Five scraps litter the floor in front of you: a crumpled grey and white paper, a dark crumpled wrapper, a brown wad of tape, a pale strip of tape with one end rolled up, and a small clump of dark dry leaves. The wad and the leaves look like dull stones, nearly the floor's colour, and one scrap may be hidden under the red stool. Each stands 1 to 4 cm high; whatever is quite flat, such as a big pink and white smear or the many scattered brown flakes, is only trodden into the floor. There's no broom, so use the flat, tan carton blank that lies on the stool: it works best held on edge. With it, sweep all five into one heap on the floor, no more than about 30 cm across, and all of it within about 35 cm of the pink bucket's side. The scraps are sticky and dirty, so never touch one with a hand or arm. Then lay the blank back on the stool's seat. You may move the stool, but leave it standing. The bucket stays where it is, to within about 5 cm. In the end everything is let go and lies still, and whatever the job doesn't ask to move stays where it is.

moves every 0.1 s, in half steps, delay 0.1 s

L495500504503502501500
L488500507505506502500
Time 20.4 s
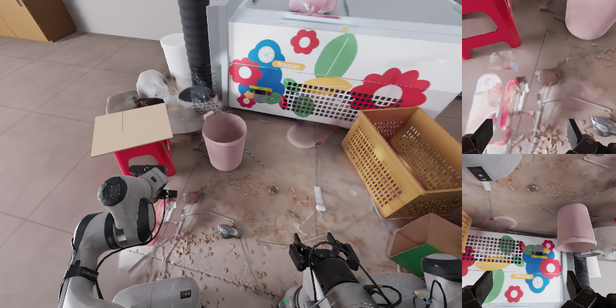C550 R558643297500553585400500500089e656666260 L432682349499589546600502500089e455629200

L471496515509514507500
L454494521513522512500
L438490527515532518500
L428490531516540520500
L425488534515546522500
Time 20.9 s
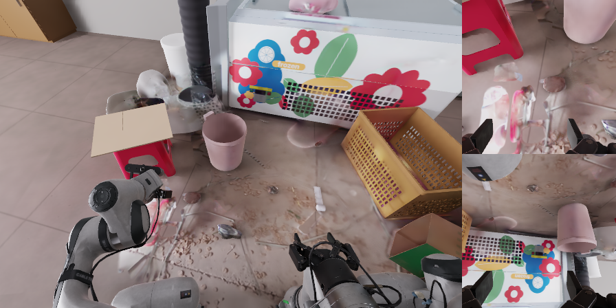C550 R558643297500553585400500500089e656666260 L425680351499585553599508489089e452629200

L427488540513548523500
L431488545513550523464
L431484549513550523464
L428484554513550523467
L425484556513550525476
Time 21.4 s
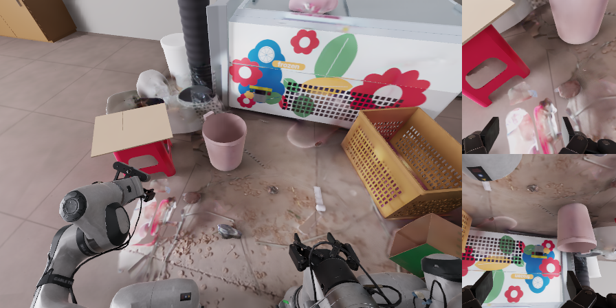C550 R558643297500553585400500500089e656666260 L412677356505578562589524463073e443628201

L424486560513548525486
L425488562516546526495
L424490564519546527500
L424492566519544527500
L426496570521542528500
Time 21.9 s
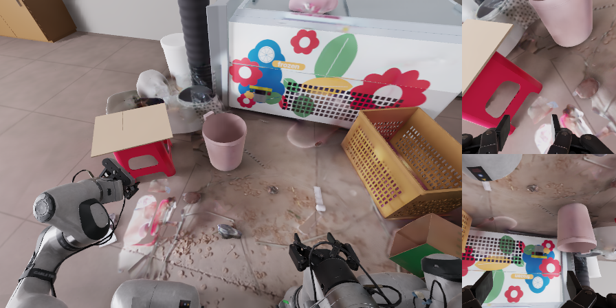C550 R558643297500553585400500500089e656666260 L400675364513571569570543443054e427626205

L426498572524542530500
L430502577526540531500
L431504579528536530500
L436508581531534531500
L441510584533530532500
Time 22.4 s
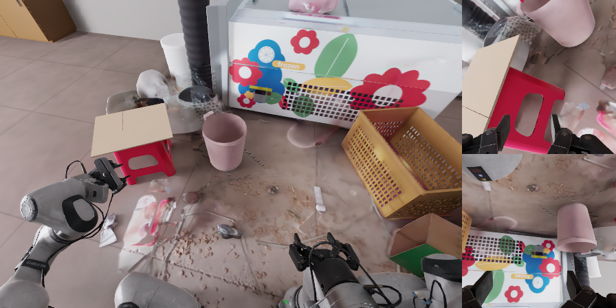C550 R558643297500553585400500500089e656666260 L387675375520560577547563438054e408629212

L446512586536528534500
L453514588538524533500
L459518590540520532500
L466522592542518533500
L473524589542512532500
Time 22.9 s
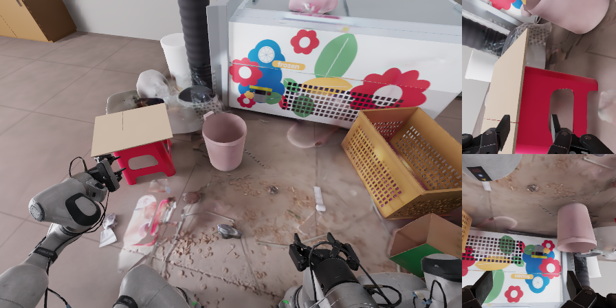C550 R558643297500553585400500500089e656666260 L378679389519546586523584450054e391638222

L479524580538508528500
L483520570532506524500
L489510551521504518500
L488506543518502515500
L486504537516500513500
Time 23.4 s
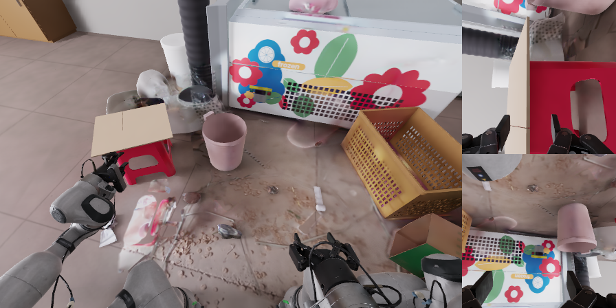C550 R558643297500553585400500500089e656666260 L375685401517531593508594467054e378649232

L486506537516500513500
L488508536513500512500
L490506536513500512500
L492504531510500511500
L492504531510500509500
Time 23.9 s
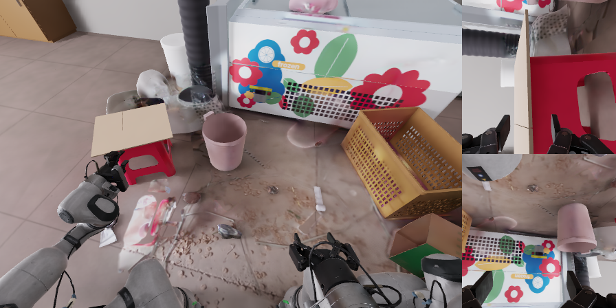C550 R558643297500553585400500500089e656666260 L374686405515526596502596474054e374653236

L491504529510500509500
L491504529510500509500
L494504524509500507500
L495502521507500506500
L495500517504500505500
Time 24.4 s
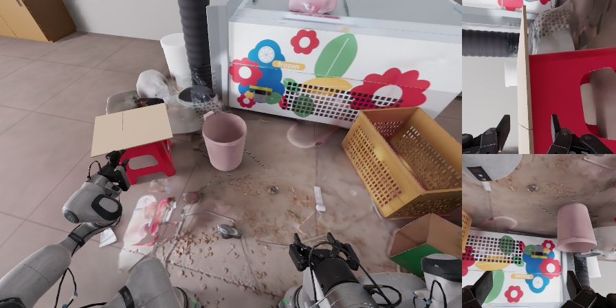C550 R558643297500553585400500500089e656666260 L373687407513522597499597478054e372655239

L495498515504500505500
L493498515
L495498515
L495500515
L498500511
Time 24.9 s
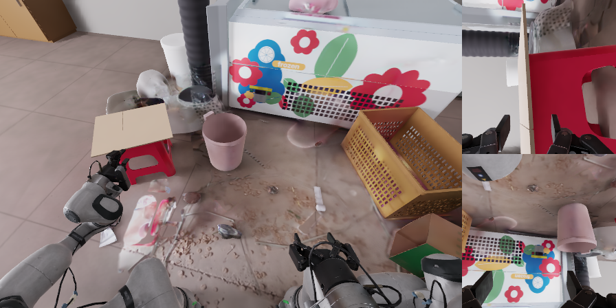C550 R558643297500553585400500500089e656666260 L373687408513521597498598479054e372656240

L498500507
hold
hold
L499500496
L500500496
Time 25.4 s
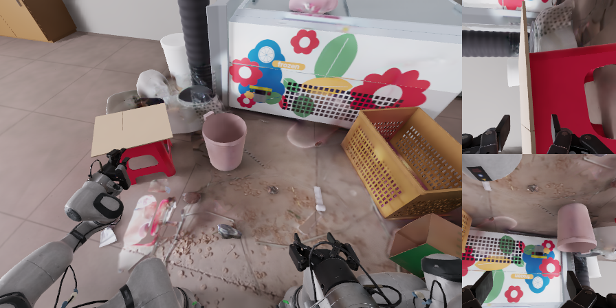C550 R558643297500553585400500500089e656666260 L373687409513521597497598480054e371657241

L500500496
L500500496
L500500496
L500500496
L500500496
L500500496
L500500496
hold
L503500497
L504500499
L506500498
L504500499
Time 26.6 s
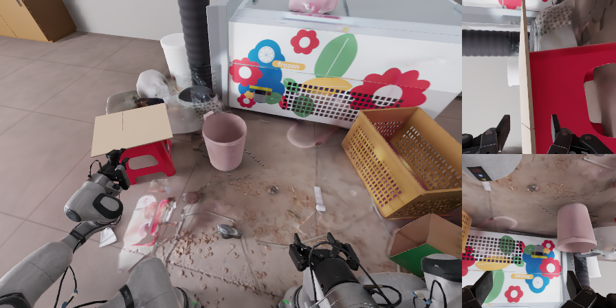C550 R558643297500553585400500500089e656666260 L372687409513521597497598480054e371657241

hold
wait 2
L502498506504500499500
L505500513506500500500
L507502531515500499500
L512506549522500496500
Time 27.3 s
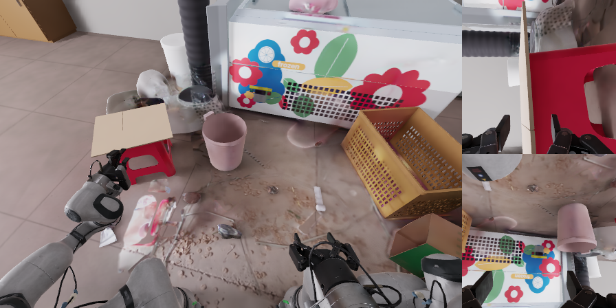C550 R558643297500553585400500500089e656666260 L373687409513520597497598480054e371658242

L515510569526500495500
L512512583528500494500
L505510571524500495500
L498508569518500496500
L492506560514498497500
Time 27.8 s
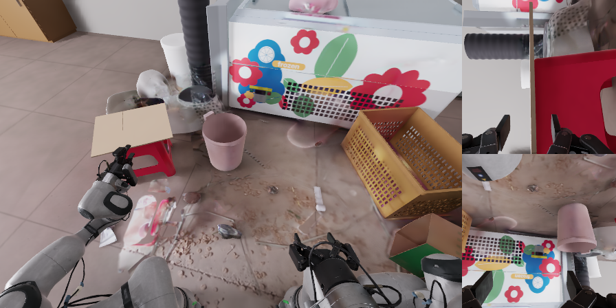C550 R558643297500553585400500500089e656666260 L377688417514508599499600492054e366669249

L489504555510498498500
L489504545506496500500
L492506541506496500500
L493506539505498502500
L493508539
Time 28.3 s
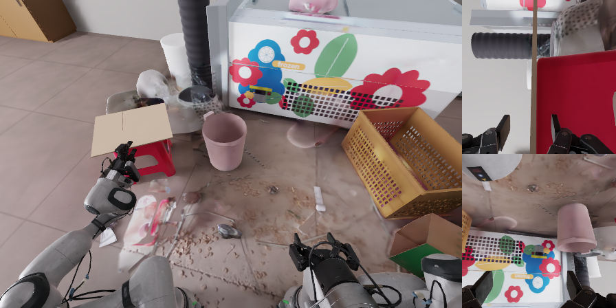C550 R558643297500553585400500500089e656666260 L377688423514503599501600497054e365676256

L493508539
L494510536504498500500
L496510536
L495510534
L494510530
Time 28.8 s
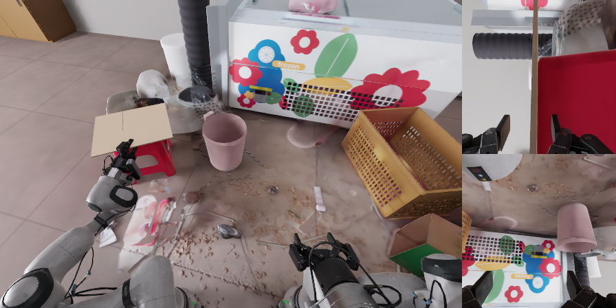C550 R558643297500553585400500500089e656666260 L377687427514501599501600499054e365678259

L495510525
L493508522503496501460
L492508518503496501460
L494508517501498502460
L494510517501498502460
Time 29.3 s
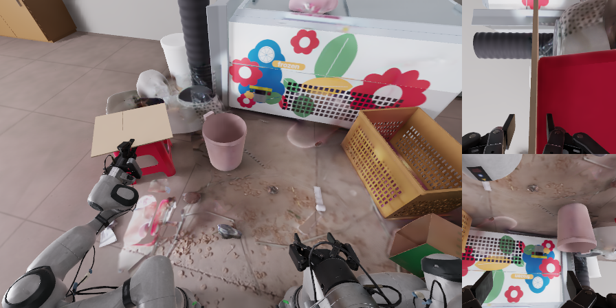C550 R558643297500553585400500500089e656666260 L377688428514501599501600499037e364679261

L495508517501498502467
L496504512503498501476
L498502507502498499485
L499500503500500500494
L498500501500500500494
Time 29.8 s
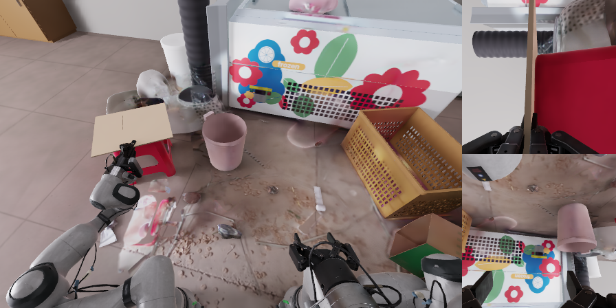C550 R558643297500553585400500500089e656666260 L377689430513500599500600500006e365680263

L498500501500500500494
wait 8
L497496499
L499490496
L494474489
L492456484497500499494
L476432470495496493494
L467410457493494486494
L447396443487488477494
L437392434481486471494
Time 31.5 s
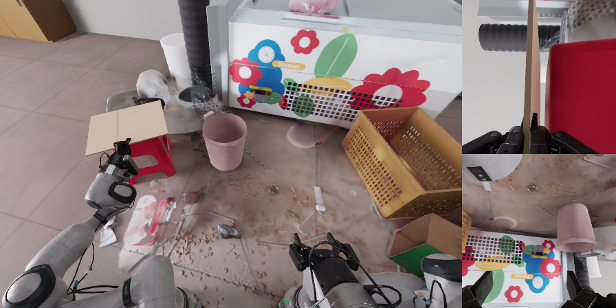C550 R558643297500553585400500500089e656666260 L371681429509498600505600502006e365676260

L432398427474484465494
L432410427469482462494
L435426428465478462494
L436440432463476463494
L443460438461474463494
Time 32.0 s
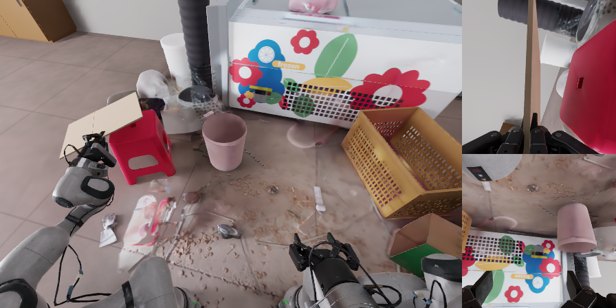C550 R558643297500553585400500500089e656666260 L352660418497504600528596496006e371655250

L443472444459472464494
L459492460465478475494
L456500463465474475494
L450504463464472471494
L444510459460466468494
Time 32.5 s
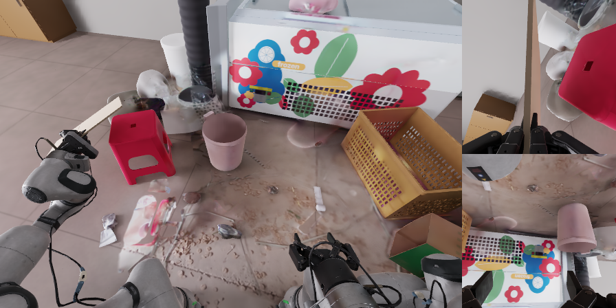C550 R558643297500553585400500500089e656666260 L341651410487521597546588487006e385632245

L438514453457462469494
L440526452455458470494
L443540451453456471494
L449556449454454472494
L452568445454452474494
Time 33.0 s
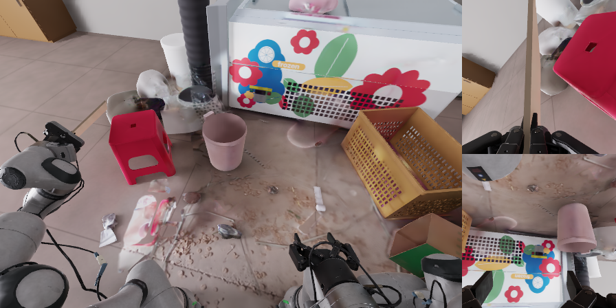C550 R558643297500553585400500500089e656666260 L331649404477542588563575481006e403615250

L456584438455450476494
L457598431453448477494
L462610420456448480494
L468616414459448481494
L473608422467454485494
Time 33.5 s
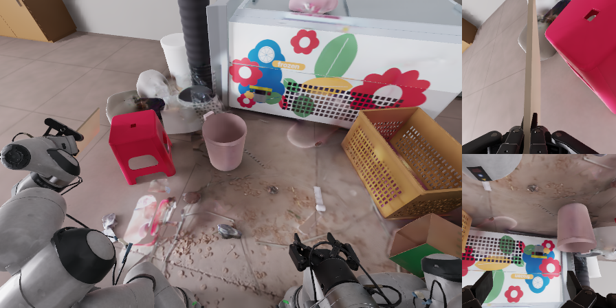C550 R558643297500553585400500500089e656666260 L327657398465562570576563482006e421606263

L480618416470458483494
L487626407475460484494
L491624401477462483494
L500620396481466484494
L509616392485470482494
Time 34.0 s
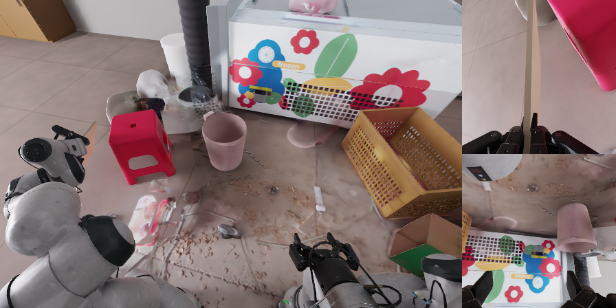C550 R558643297500553585400500500089e656666260 L325670389455573552581557490006e428604267

L519612391489472481494
L520592409491478482494
L527584407494480483494
L532582401496482482494
L538588390498482482494
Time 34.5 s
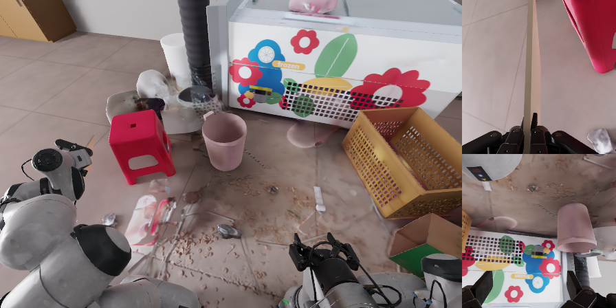C550 R558643297500553585400500500089e656666260 L327681377453577543584554498006e429604261

L533578405498484484494
L538574401500486483494
L544572399500488483494
L547572395503488484494
L543566407501490485494
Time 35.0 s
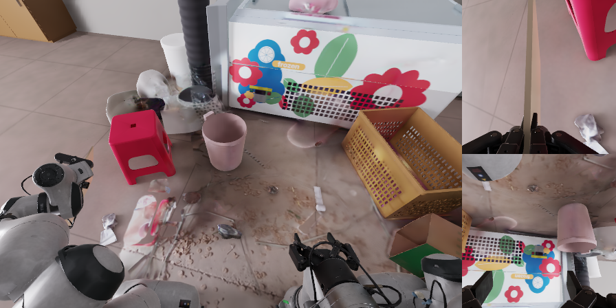C550 R558643297500553585400500500089e656666260 L330689365454579541587549503006e429604251

L541560415503492486494
L541552425503492486494
L538550430504492488494
L538548437502492489494
L535546444503494490494
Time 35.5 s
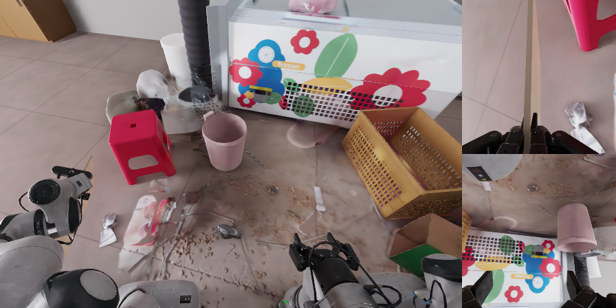C550 R558643297500553585400500500089e656666260 L334693354456580541589546506006e431605241

L533546450503494490494
L530544455501494491494
L528544455501494491494
L529542457501494491494
L529542457501494491494
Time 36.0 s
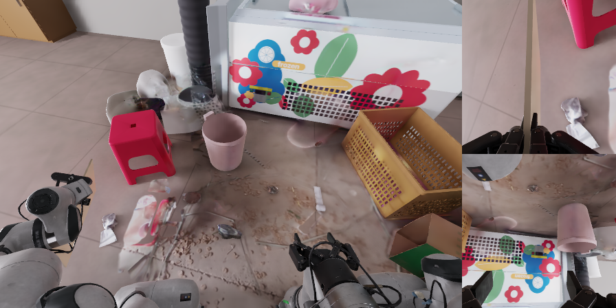C550 R558643297500553585400500500089e656666260 L336694349457580543589544507006e432607236

L526540461499494492494
L524538468499494492494
L522536473499494492494
L521536475497496492494
L521538475497496492494
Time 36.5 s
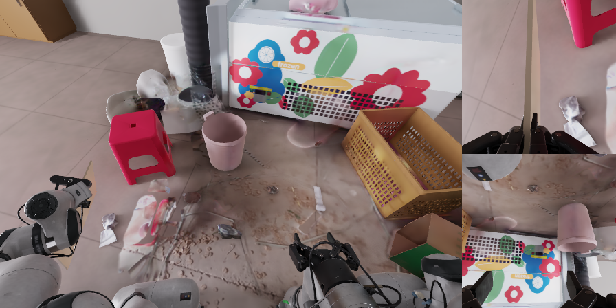C550 R558643297500553585400500500089e656666260 L337695348458580543590543508006e433607234

L521538475497496492494
L517534477498496494494
L512522485499496496494
L506508493
hold
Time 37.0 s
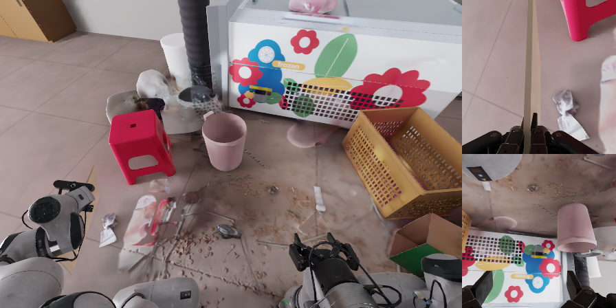C550 R558643297500553585400500500089e656666260 L339700344459582541591541508006e434607233

L499496503
L497496503
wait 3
L498506501
L498512501
L503526501
L504542500
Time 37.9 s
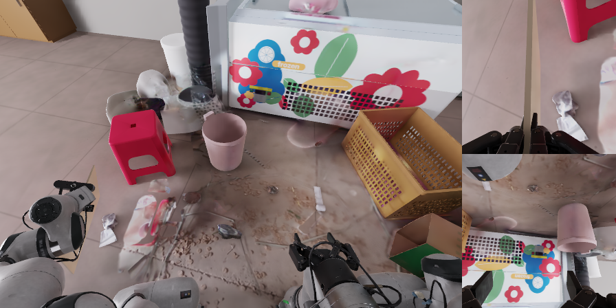C550 R558643297500553585400500500089e656666260 L340699345459581542591541509006e434607234

L504556499
L504566499
L504562499
L504554499
L506544498
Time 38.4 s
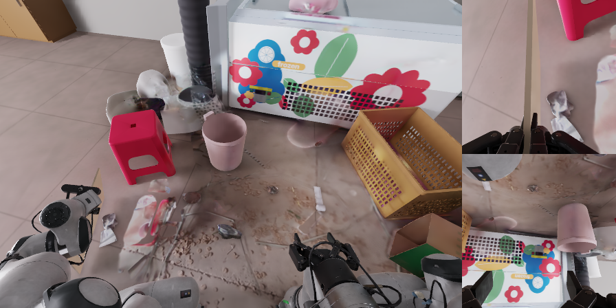C550 R558643297500553585400500500089e656666260 L342707345460581543591540509006e434606239

L506536498
L510530498
L516528498
L526528501497496499494
L535528502
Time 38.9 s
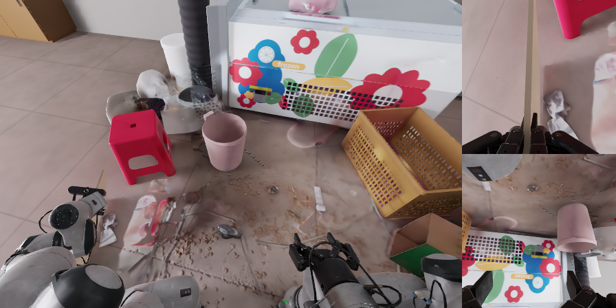C550 R558643297500553585400500500089e656666260 L344711346459581543591541509006e434604243

L546524509499492498494
L554522512499492498494
L565518521499490498494
L572516527499488498494
L578514533497488499494
